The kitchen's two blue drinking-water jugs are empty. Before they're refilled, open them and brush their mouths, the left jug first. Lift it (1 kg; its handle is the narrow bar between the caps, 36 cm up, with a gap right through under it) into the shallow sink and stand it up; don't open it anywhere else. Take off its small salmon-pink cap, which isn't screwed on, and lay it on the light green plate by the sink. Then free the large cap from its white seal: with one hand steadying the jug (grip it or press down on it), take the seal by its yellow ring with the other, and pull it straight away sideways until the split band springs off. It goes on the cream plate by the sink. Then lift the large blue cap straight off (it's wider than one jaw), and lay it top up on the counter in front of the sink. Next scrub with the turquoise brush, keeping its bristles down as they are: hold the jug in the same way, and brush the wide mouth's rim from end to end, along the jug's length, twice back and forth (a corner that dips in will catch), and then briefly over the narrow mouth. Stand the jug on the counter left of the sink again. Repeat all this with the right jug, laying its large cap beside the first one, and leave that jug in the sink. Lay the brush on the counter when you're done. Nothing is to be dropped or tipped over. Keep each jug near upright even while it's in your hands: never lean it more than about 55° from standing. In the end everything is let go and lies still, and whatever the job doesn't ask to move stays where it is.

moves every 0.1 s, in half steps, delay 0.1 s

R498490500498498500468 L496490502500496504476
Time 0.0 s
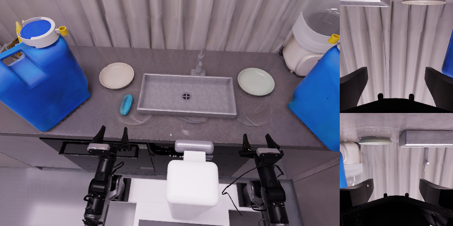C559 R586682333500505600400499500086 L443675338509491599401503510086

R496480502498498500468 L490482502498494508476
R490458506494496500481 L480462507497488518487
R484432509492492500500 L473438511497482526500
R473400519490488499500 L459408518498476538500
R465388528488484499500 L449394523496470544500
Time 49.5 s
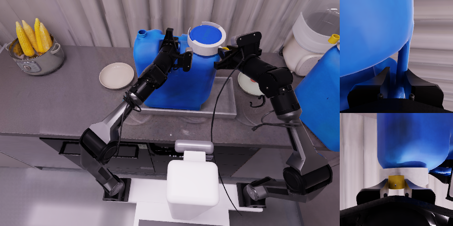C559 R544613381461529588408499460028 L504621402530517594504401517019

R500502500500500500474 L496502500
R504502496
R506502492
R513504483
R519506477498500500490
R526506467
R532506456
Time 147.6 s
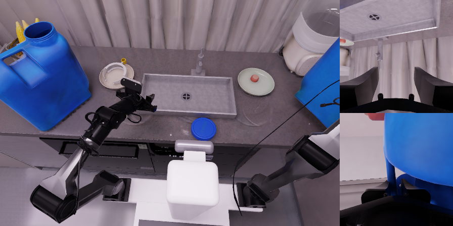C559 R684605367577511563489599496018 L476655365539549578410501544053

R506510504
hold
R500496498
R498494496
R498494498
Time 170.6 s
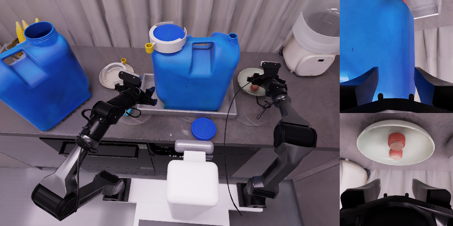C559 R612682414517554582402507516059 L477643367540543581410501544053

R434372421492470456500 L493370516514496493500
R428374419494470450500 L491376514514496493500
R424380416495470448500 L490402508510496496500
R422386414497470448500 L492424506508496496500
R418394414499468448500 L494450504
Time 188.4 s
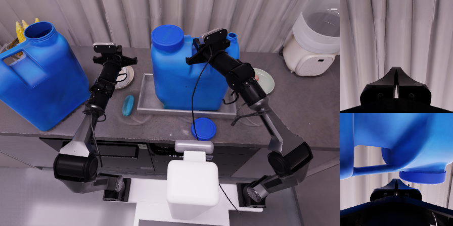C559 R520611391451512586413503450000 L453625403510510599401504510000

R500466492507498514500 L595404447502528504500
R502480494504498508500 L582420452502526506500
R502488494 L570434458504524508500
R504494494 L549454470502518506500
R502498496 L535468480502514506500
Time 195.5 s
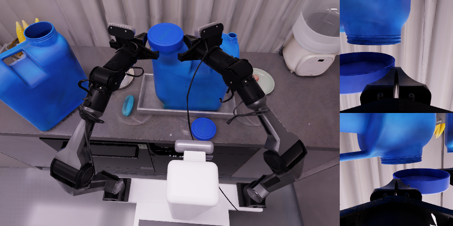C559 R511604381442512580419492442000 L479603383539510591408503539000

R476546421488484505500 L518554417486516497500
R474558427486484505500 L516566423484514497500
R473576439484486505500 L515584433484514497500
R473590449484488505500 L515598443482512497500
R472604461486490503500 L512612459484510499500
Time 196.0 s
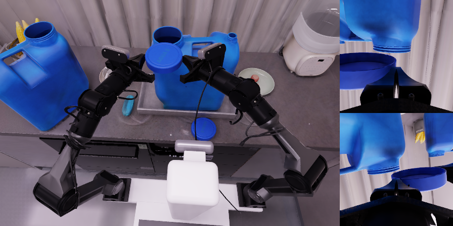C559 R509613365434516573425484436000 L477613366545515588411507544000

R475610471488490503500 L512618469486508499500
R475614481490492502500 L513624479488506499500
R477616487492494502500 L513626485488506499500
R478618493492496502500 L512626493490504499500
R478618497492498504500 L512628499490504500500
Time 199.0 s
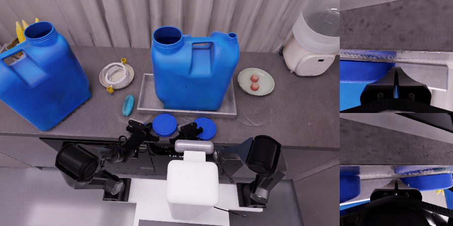C559 R507709357457542580410489457000 L475709359541543581409509541000

R508500504502492494500 L488506495500502508500
R516490503502490494500 L480496497502500508500
R522480503502486494500 L474484497500496506500
R524478505502486494500 L474484495498496506500
R524484507502486494500 L476488495496496506500
R520498505500490492500 L482498499496496506500
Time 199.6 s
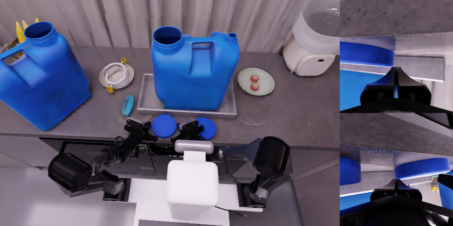C559 R508703356451540578413488452000 L473704358540542581409508541000

R518508503500494492500 L486504501498498506500
R516514503500496490500 L488508503
R518516505500496490500 L486508503
R518514505500496492500 L488508503
R518514505500496492500 L488508503
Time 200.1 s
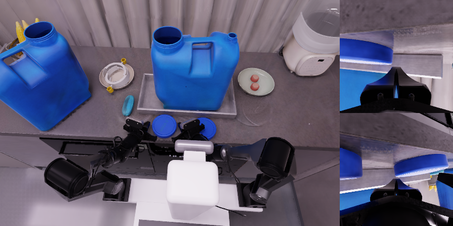C559 R509703356450541576414489450000 L472704358540542582409507541000

R512512503500498494500 L492508500
R506506502 L494506498
R504502502 L496506498
L498506498
L500504498
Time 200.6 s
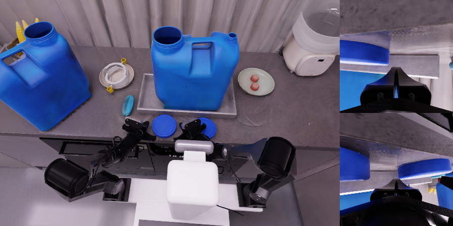C559 R510704357450542576414491449000 L472704359539543582409506540000

hold
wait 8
R500492502 L498494502
R498484502 L498488502
R494468504506494494500 L491472512502496498540
R490452508511488489500 L487454525508494496540
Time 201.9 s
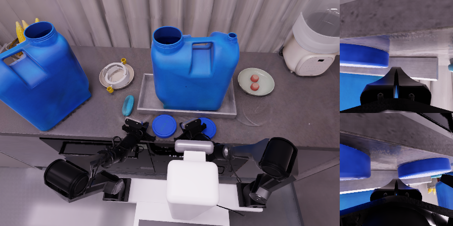C559 R511703356450543575415492448000 L470705358537545581408505539010

R483428513521476481500 L470438542516490493540
R479412513531468476500 L457430552520486495540
R476402509544456464500 L435428561522484497527
R476398505554448453500 L421428568526484499512
R482398503563446443500 L417442562524488499500
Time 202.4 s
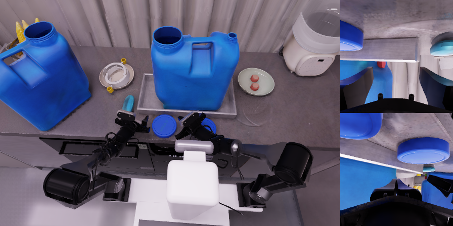C559 R508687358440537570430519431000 L459695368528537589404502529071

R488398501567448439500 L423452556522494497500
R496400500571454434500 L436466543518498495500
R502400500573460434500 L448474533514500495500
R512402503575466432500 L465478522512502495500
R518402505575472432500 L475480517510502496500
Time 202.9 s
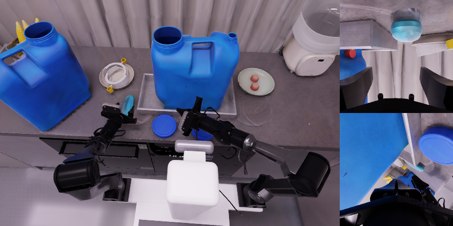C559 R507671357432535564473569433000 L445692376524530592403500525071

R526404509575480430500 L487480513508502496500
R533406514573488428500 L493480510508500496500
R541408522572498426500 L496480508506500496500
R547410526570504424500 L498480508506498496500
R554412531566512423500 L498480508506498496500
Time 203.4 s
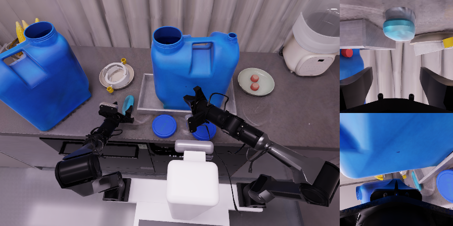C559 R515650361442532575529594482000 L443692376526529592404499527071

R562416537564518421500 L496480508506498496500
R566422541560526421500 L496482508506498496500
R568426541556532423500 L498488504504498496500
R562434537549534431500 L498492502
R556444535541534440500 L498496502
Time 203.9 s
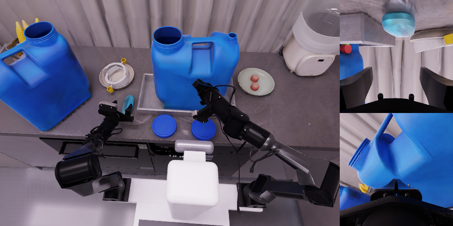C559 R525635366462522590567573510000 L443690377526526593404500527071

R542464530530530452500
R533476526522526463500
R523488521513520475500
R519494517509516484500
R515496513505514488500
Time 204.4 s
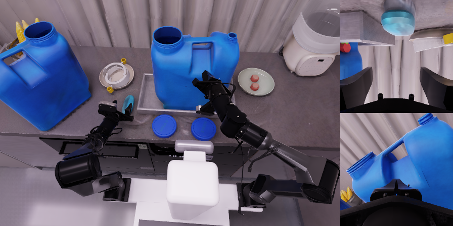C559 R530629369474514596582555514000 L443690378525526593403501526071

R515498513505514490500
R515500513503514490500
R517500513503514490500
R515498511504512492500
R512498507502508494500
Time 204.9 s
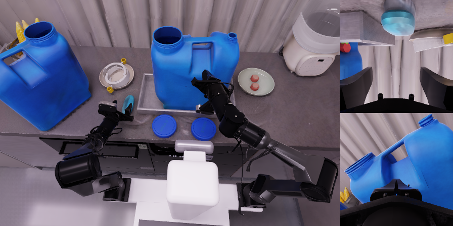C559 R531629370477514596584553512000 L443690378525526593403501526071

R508498504502504496500
R504498500
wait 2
R498500504 L500504502
R498500508 L502508506
R495500518 L505520516502498498500
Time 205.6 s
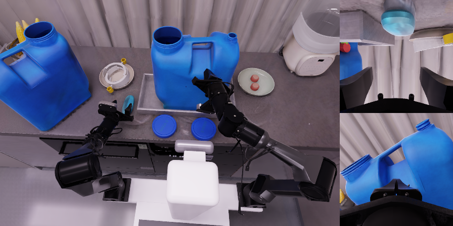C559 R532628371480513597586550510000 L443690378525526593403501526071

R493500526 L507530522
R490502537 L507542526500496500500
R486502543 L507550528500494500500
R484506549 L505554524500494502500
R487510551 L505552518
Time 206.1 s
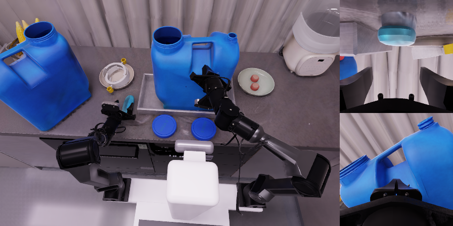C559 R531629377482514597586550509000 L443697383522525594403503522071

R488514547 L504546508
R492514542 L508540502500500504500
R494516532502498506500 L510532496
R497518524500498506500 L512528491
R499518512500500506500 L511520489
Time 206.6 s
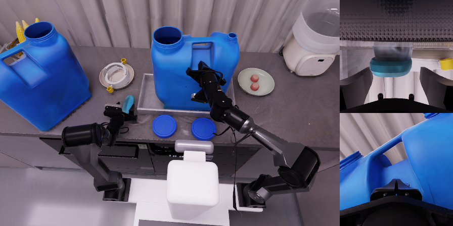C559 R528634387481513597587548510000 L442705386518526595402502518071

R502524504 L513514489502506502500
R506524500 L513508489502506502500
R506526498 L513506489500506502500
R506528498496500504500 L513502489
R506530498494500504500 L513502489
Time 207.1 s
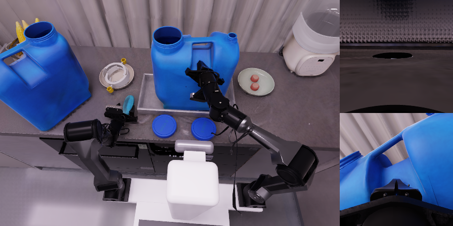C559 R528635388481510598587549512000 L442707386518526595402501518071

R504530498492500504500 L513502489500506500460
R506530498492500502500 L513502489500506500460
R504530498490500502500 L512500491500506500460
R504530498490500502500 L510498494502504500460
R504530498490500502500 L508500496502504500462
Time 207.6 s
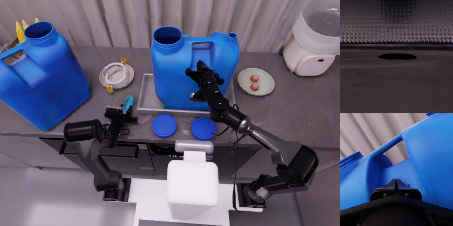C559 R528634388480509598586549513000 L443707385519526595402502519038

R504528498492500502500 L506498498502502500463
R504526500492500502500 L504498498502502500463
R504526502492502502500 L502492500
R504524504494502500500 L502486502
R504524504494502500500 L500474502
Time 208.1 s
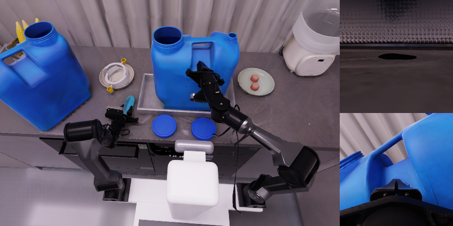C559 R528635387479509597586550514000 L444707385520526595402501520038

R504524504494502500500 L500464504
R504524504494502498500 L496462504
R504524504494502498500 L494460506
R504524504494502498500 L492458508
R504524504494502498500 L490456508
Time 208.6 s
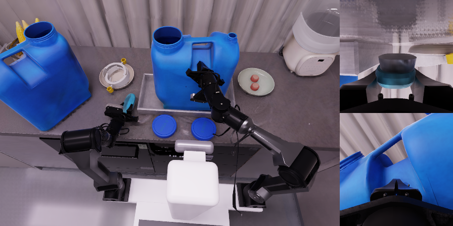C559 R528635387478510597585551514000 L445700384522525594402501522038

R504524504494502498500 L490464508
R504524504494502498500 L490472508
R504524504494502498500 L488482509
R504524504494504498500 L489488511
R504524504494504498500 L489492511
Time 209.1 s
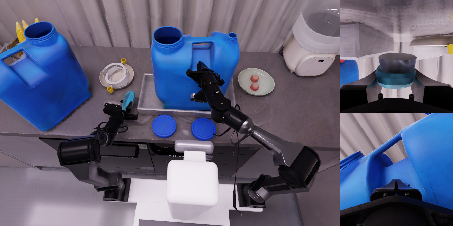C559 R528635387478510597585551514000 L445696383522525594403501523038

R504524504494504498500 L487492511
R504524504494504498500 L487492511
R504524504494504498500 L487492511
R504524504494504498500 L488494509
R504524504494504498500 L490496506
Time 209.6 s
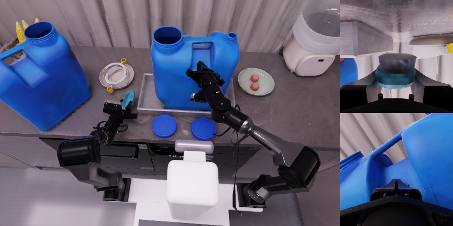C559 R528635387478510597585551514000 L445695384522525594402501522038

R504524504494504498500 L492498504
R504524504494504498500 L494498502
R504524504494504498500 L496498500
R504524504494504498500
R504524504494504498500
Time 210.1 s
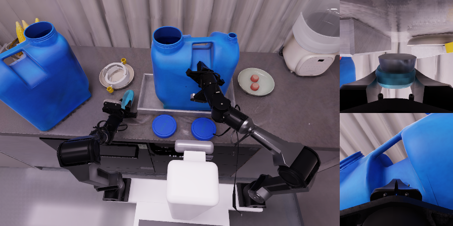C559 R528635387478510597585551514000 L444695385521525594402501521038

R504524504494504498500
R504524504494504498500
R504524504494504498500 L500490508
R504526504494504498500 L503480516502498502490
R504526504494504498500 L505456530504496504490
R504528504494504498500 L508438538506496504490
R504528504494504498500 L514410545508494504490
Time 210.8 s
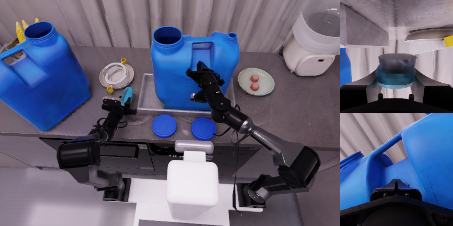C559 R528635387478510597585551514000 L444691388518524595402500519038

R504530504494504498500 L520390549510494503490
R504530504494504498500 L528364545512494499490
R504530504494504496500 L534346538514496497490
R504530504494502496500 L537336524516498497490
R504530504494502494500 L537332514516500497490
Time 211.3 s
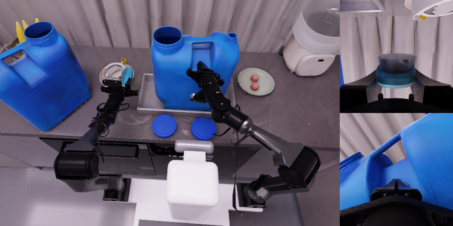C559 R528635387478510597584552514000 L448665398513516598401500514038

R504530504494504494500 L538332500516502497490
R502530504496504496500 L538330492514504499490
R502528504496504496500 L539332482514506499490
R504528504494504496500 L541334476514508501490
R502528504494504496500 L547342470514510501490
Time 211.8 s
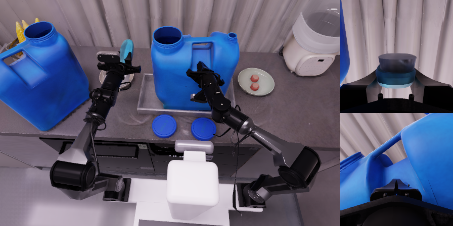C559 R528635387478509597584552514000 L455627399515504599401504515038

R504528506494504496500 L550350467512512503490
R502528506494504496500 L565372469508518504490
R502528504494504496500 L575392474504522506490
R504528504494504496500 L585428486496524508490
R504528504494504496500 L592456493493524510490
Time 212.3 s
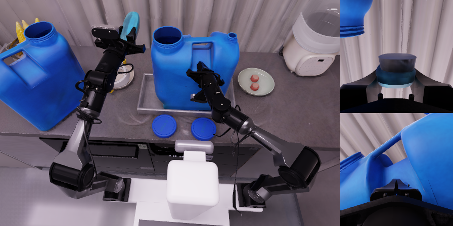C559 R528635387478509597584552514000 L468598392527496596404505527038

R502528504494504496500 L586482500491522510490
R502528504494504496500 L580496502491522510490
R504528506494504496500 L564506505493516510490
R504528506494504496500 L552510505495514510490
R502528504494504496500 L532508504498508508490
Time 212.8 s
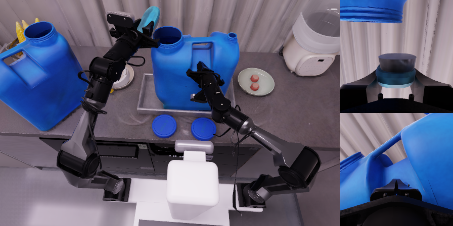C559 R528635387478509597584552514000 L481595391540503592408504540038

R502528504494504496500 L518504505500504506490
R502528504494504496500 L508502504502500506490
R504528504494504496500 L506500504504500506490
R504528506494504496500 L506500502
R502528506494504496500 L504500504
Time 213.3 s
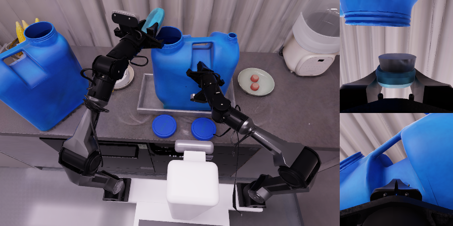C559 R528635387478509597584552514000 L484596391542505591409504542038

R502528504494504496500 L502500504
R504528504494504496500 L502500504
R504528504494504496500
R502528504494504496500
R502528504494504496500
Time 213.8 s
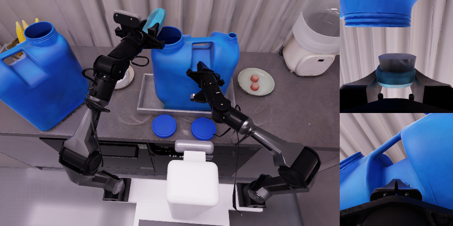C559 R528635387478509597584552514000 L485596392542505591409501542038

R502528504494504496500
R502528506494504496500
R502530506494504496500
R504528504494504496500
R504528504494504496500 L500502504498500500509
R502530506494504496500 L502504506
R502528504494504496500 L505508514
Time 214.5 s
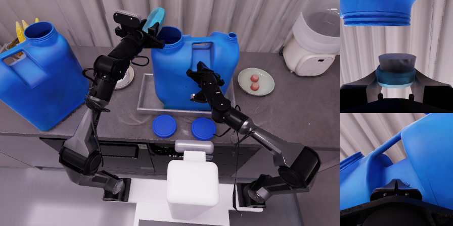C559 R528635387478509597584552514000 L485596392542505591409501542039

R504528504494504496500 L507508518496500498509
R502528506494504496500 L509512524
R502528506494504496500 L511514527496500496500
R504528504494504496500 L511518527496500494500
R504528504494504496500 L511520525496500494500
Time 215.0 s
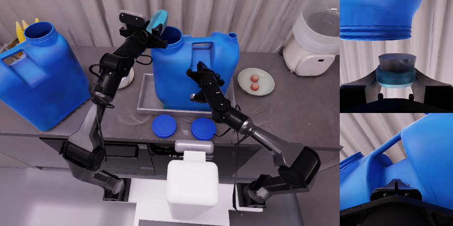C559 R528635387478509597584552514000 L487601397542508590409501542040

R502528506494504496500 L509522520498500494500
R502530506494504496500 L507526514498500494500
R504530504494504496500 L504532510
R504528504494504496500 L502540506494500498500
R502528504494504496500 L502542500492500498509
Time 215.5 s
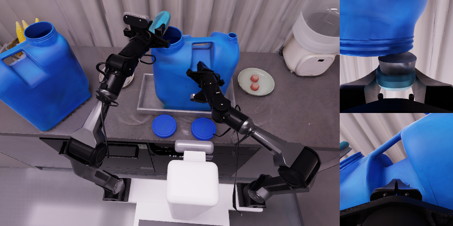C559 R528635387478509597584552514000 L489603401542504591409502541041

R502528506494504496500 L502546500490500500500
R504528504494504496500 L502548500488502503500
R504528504494504496500 L502548500486502505500
R502528506494504496500 L502544498486502505500
R502528506494504496500 L500538498486500505500
